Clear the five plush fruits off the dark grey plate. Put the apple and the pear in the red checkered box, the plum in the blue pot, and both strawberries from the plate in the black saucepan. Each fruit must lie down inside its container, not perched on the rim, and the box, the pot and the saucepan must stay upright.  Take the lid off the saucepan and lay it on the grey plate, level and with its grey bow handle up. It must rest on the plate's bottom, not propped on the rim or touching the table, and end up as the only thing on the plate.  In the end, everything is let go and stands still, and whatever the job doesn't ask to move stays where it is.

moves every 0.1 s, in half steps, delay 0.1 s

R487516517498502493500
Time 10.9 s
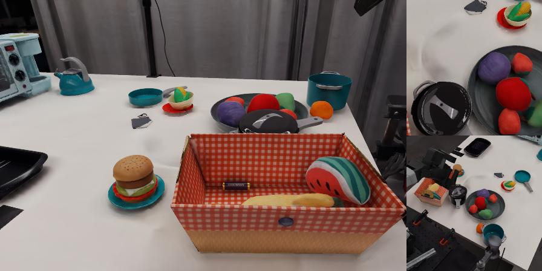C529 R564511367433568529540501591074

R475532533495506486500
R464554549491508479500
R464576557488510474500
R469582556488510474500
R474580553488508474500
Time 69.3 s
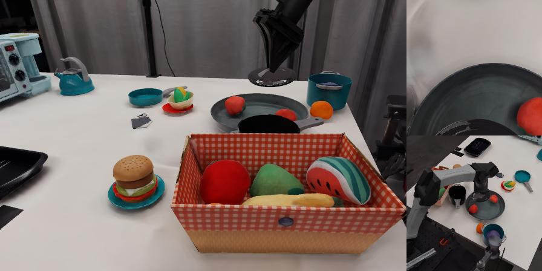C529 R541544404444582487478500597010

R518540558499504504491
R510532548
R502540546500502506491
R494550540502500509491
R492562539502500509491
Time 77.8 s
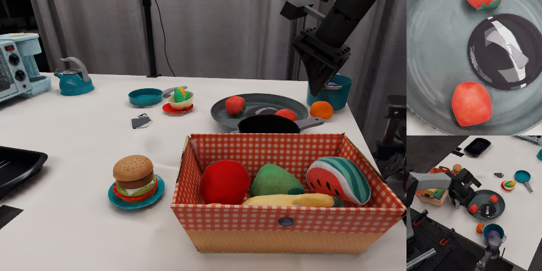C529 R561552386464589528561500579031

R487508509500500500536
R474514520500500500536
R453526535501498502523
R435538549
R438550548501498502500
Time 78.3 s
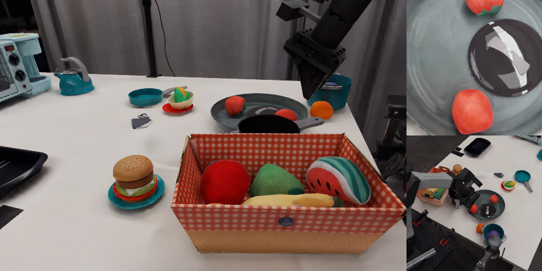C529 R558553388463588529561500579067

R448554540501496504500
R466552528
R472552521
R478550519
R483552516
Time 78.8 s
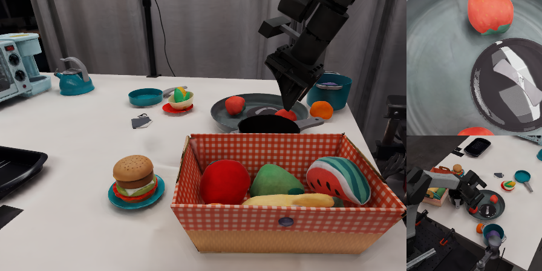C529 R551561393461587530561500579066

R491552512
R496546507
R501546504497496495500
R503546503497496495500
R505550503495496495500
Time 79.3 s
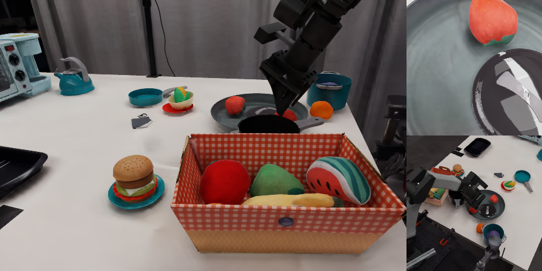C529 R548565394459586531561500579066

R506554502496496493500
R506554502496496493500
R508548502496496493500
R508540502496496493500
R508536502495496495500
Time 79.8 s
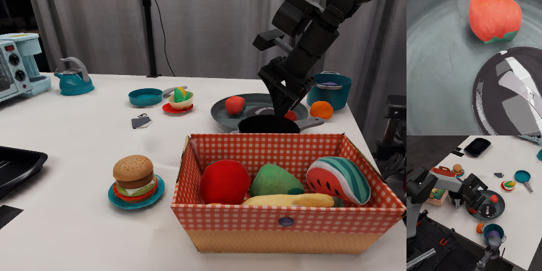C529 R548568395459586531561500579066

R508534502495496495500
R508534500496496493500
R511534499496496493500
R511530499496496493500
R508516500
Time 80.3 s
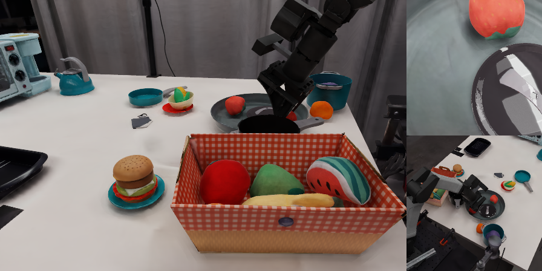C529 R548571395461587530561500579066

R504506501
hold
hold
R497500497
R497500497
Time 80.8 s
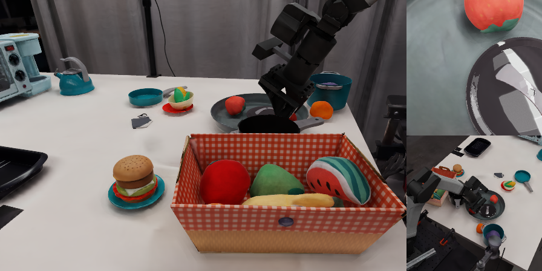C529 R549572395462587530560499580066

R497500497
R497500497
hold
R499500498498500501460
R498498499498500501460
R498498499500500500460
R500498500500502500465
R499498502500502500465
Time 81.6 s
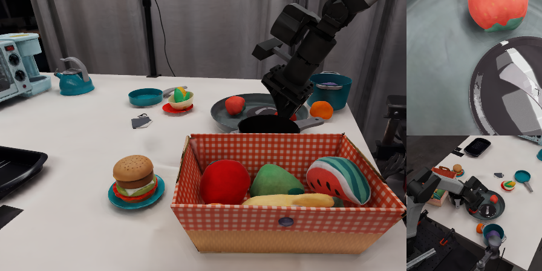C529 R549573395461588529560500580036

R499498502500502500465
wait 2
R499484504
R496470507
R492444508500500500490
R491422510500498500490
R489392495501488502490
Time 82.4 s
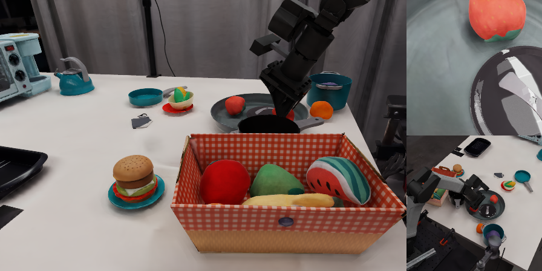C529 R546568396461587529560500580036

R490366477503480505490
R487350447504472509490
R480340426505466512490
R475366408505464512490
R475400400504464509490
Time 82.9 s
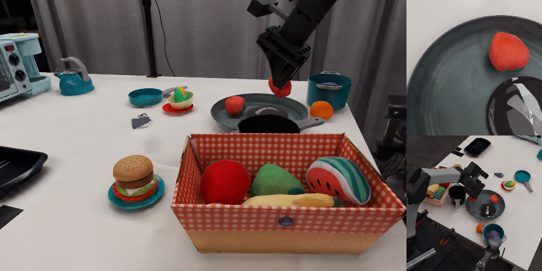C529 R542549392453584527551501586036

R484428405502468507490
R497452433501478502490
R492468438503478505490
R482482433504476507490
R476490425504474509490
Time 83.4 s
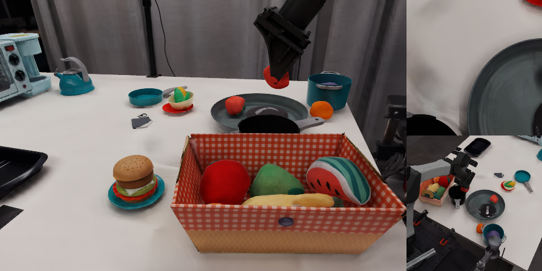C529 R537541378447583519537502593036

R470516432505474512490
R465532452504478516490
R471524476506486516490
R470526490506490516490
R468534496505492514490
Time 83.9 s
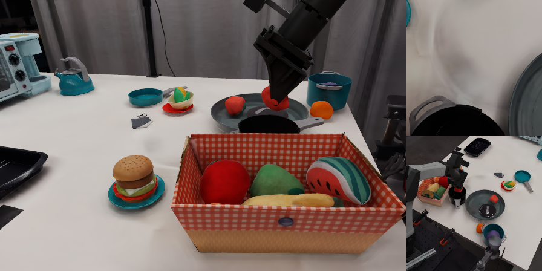C529 R534548367444582513525502597036

R470546496504492509490
R475554493503494505490
R476554489503494505490
R476550489502494507490
R476546489502494507490
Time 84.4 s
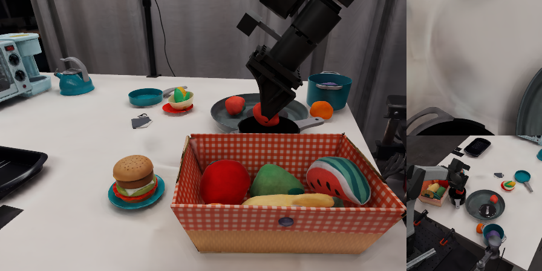C529 R530558368442580513524502597036

R477540492502496507490
R479534492503496505490
R484520492503496505490
R487518493503496505490
R487514493503498505490
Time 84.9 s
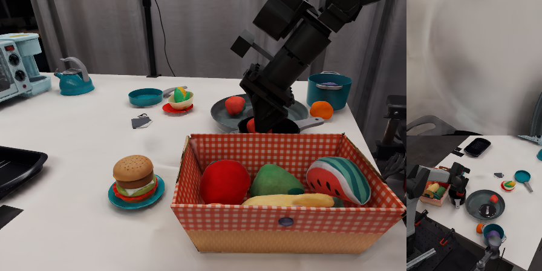C529 R527565367442580512523502597036

R489518493503498505490
R492524492
R494526492
R494526492
R496518493
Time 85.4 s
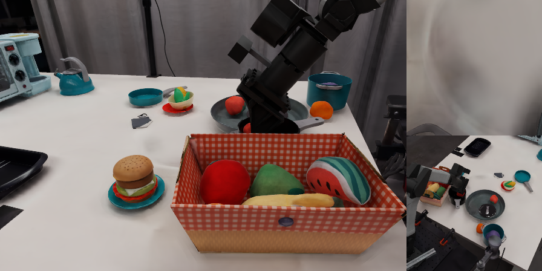C529 R526567367440579512523502597036

R498512493
R498506493
R500506494
R500506492
R500506492
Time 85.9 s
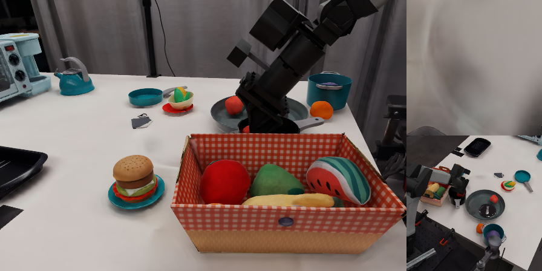C529 R525569367440579512523502597036

R502504494
hold
hold
hold
hold
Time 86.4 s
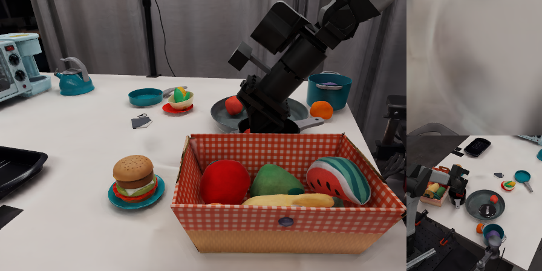C529 R525569366439579512522502598036

hold
hold
R501498502500500500517
R501498502500500500517
R500498500500500500517
hold
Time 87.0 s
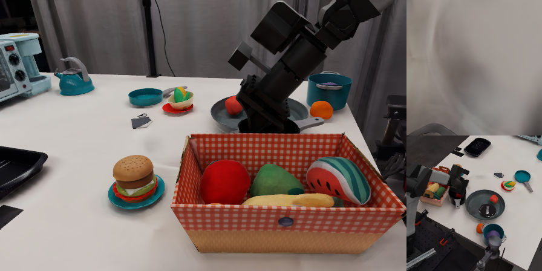C529 R525569366439579512522502598052

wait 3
R506482500
R513464499
R523436498
R532408496
R531386508500502500500
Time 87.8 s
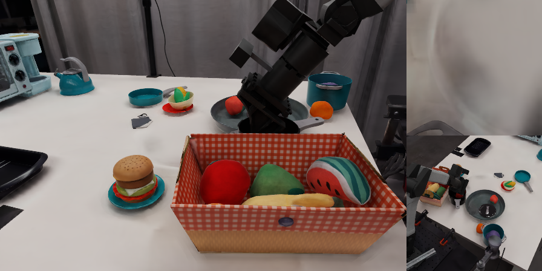C529 R526567366439579512522502598052

R530382518501504498500
R527394553500510494500
R525400579498514491500
R527424592498516491500
R528448590499514489500
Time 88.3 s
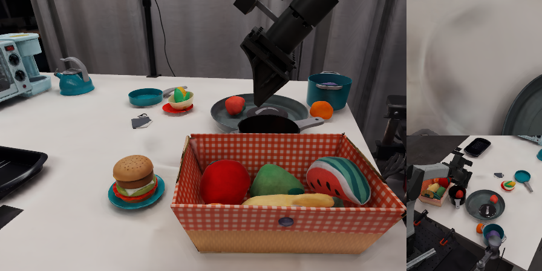C529 R527547375438577517528501596052

R530478574495512486500
R529506570494510484500
R527528571492508483500
R527538569492508483500
R525544569491508487500
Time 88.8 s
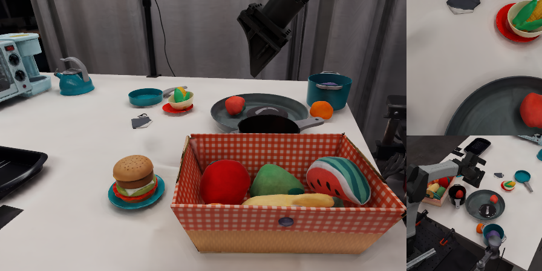C529 R530542394442577525540499592052

R520544563492506490500
R516542556494504492500
R509530537495500495500
R505528528495500497500
R500522525
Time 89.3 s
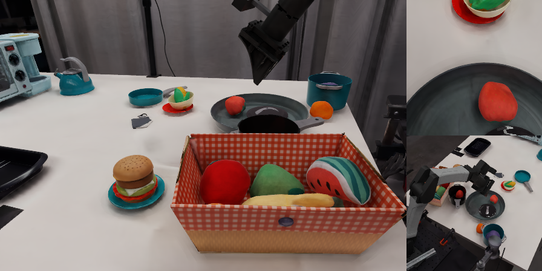C529 R535551406449581528547499588052

R498522524498498501500
R497522526
R493518525499498504500
R492516521
R491516518499498504500
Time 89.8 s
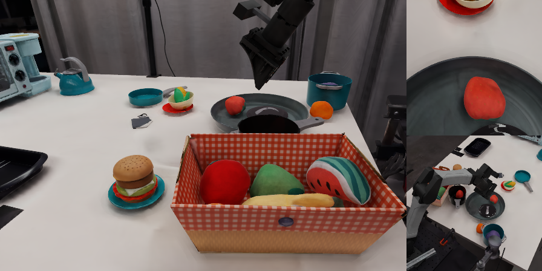C529 R536554410451582528548499588052

R491514518
R491516518
R493516517497498503500
R492510514
R489504510498496506500
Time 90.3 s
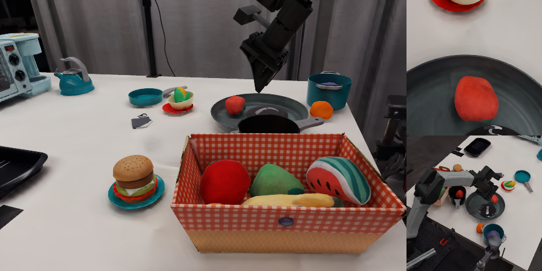C529 R537557412452583529549499587052

R486500507498496506500
R486500507498496506500
R488500505499496504500
R488500505
R492496506
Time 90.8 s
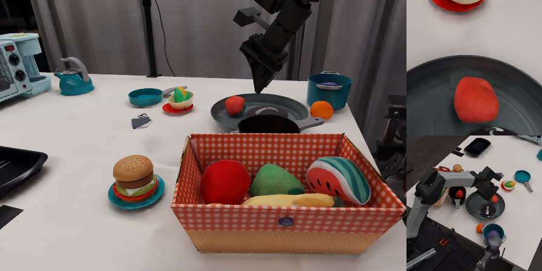C529 R536558412451582528549500587052

R495494505
R497496503
hold
hold
hold
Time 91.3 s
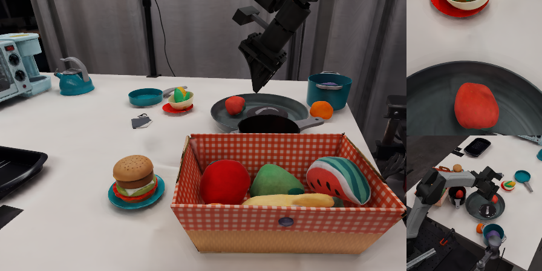C529 R536557413449582528548500588052

hold
R492504506500500500514
R483506510500500500514
R475510516500500500508
R473514516
R472516513
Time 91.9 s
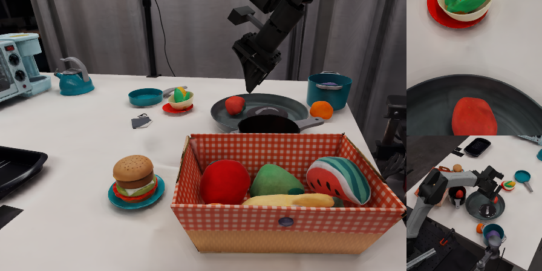C529 R531558417447580529548500588066

R475518510496500493500
R480524505494500490500
R486532498493500488500
R494548492491500487500
R501556490491500485500
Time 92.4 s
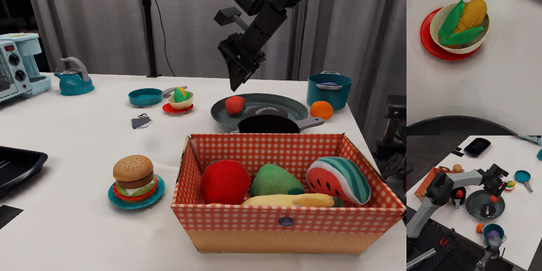C529 R523559423445578531548499588066

R504558486491500485500
R506546485491500487500
R508536484493500488500
R508528484494500490500
R508528484494500490500
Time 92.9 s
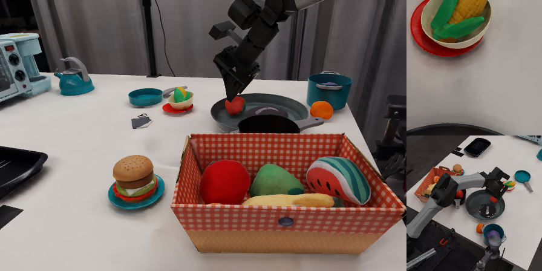C529 R521567425447579529548500588066

R507530483494500490500
R506532485496500491500
R506532485496500491500
R504528485496500493500
R504522486498500493500
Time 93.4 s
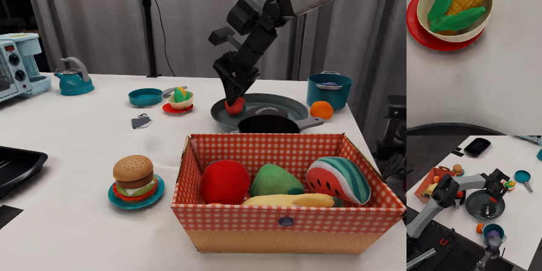C529 R521570424448581529548500588066

R502514486
R501508488
R501506488
R501506488
R501506488
R501506488
R504506491
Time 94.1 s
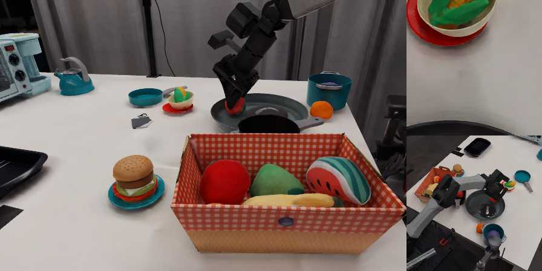C529 R521572423448581528547500588066

R505506495
R509506498
R510506501
R510506501
R510506501
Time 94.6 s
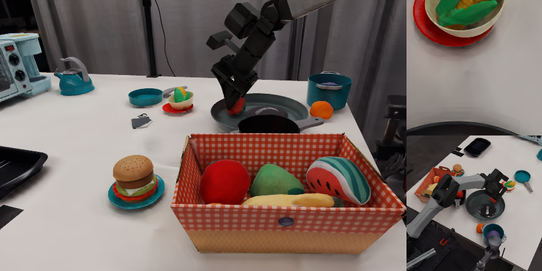C529 R520572423448581528547500588066

R509506498
R509506498
R507506498
R505504497
R503504497
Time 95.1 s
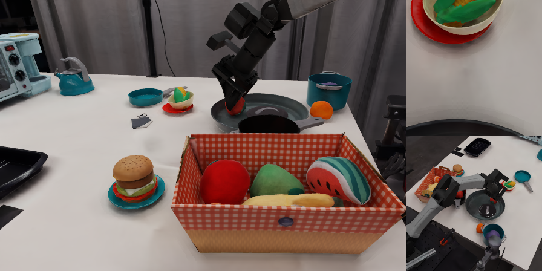C529 R521572422449582528547499588066

R502504499
hold
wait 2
R501502498498500499460
R501502498498500499460
R500502500500500500460
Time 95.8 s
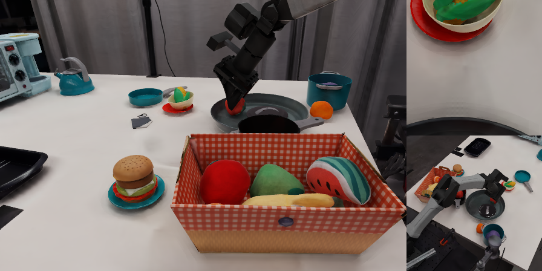C529 R521572422450582527547500588037

R498502499500500500464
R498500499499500502464
R500500500499500502464
hold
hold
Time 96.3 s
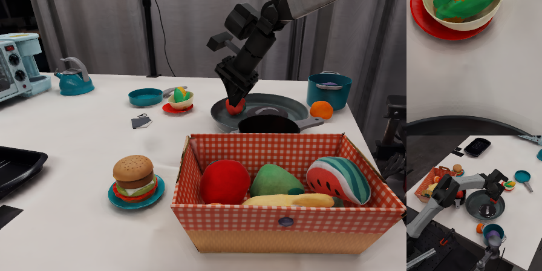C529 R521572422450582527547500588037

hold
R496498501
R496496501
R498496501
R498496501
R498496501
R498496501
R498496501
R498496501
R498472501
R498450501503500503490
R498412493
R497376487505498505490
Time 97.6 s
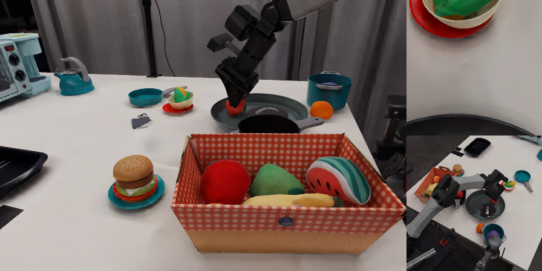C529 R522573422450583527547500588037

R500350463502496501490
R494358469505496505490
R488350451503494503490
R495372433501492498490
R503390418498492493490
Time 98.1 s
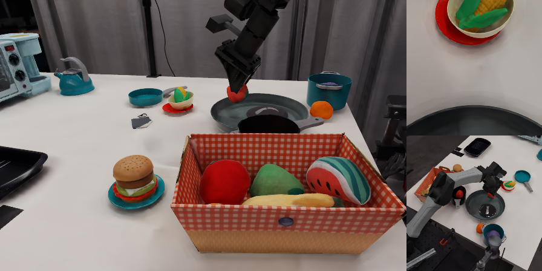C529 R521559416451584524545501589037

R512402408495492488490
R513416435498494493490
R518420441500494492490
R523420436500494492490
R526418424501494490490
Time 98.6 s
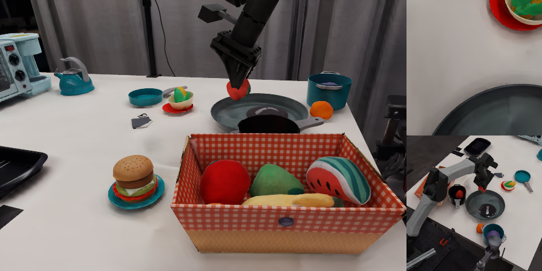C529 R522552400457589516539503592037

R521422444502496492490
R524432432501492490490
R532442428500492485490
R538442419498490483490
R533440438501494490490
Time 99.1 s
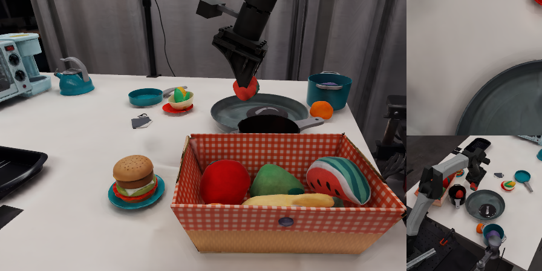C529 R524548386464593510534502594037

R536444435501492488490
R543452433502490484490
R548460422499488479490
R541464440500490484490
R540478442501488482490
